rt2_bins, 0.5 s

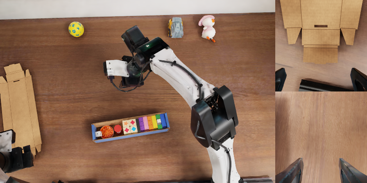R 385 75 118, -1 50 -86, 99 11 6, 50. L 116 428 74, 10 4 -99, 27 -96 -2, 91. Camera 33 30 896, 37 -1 -93, -3 -100 0

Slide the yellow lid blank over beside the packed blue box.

0 158 100 130 136 122 127 126 128 127 106 128 128 128 20
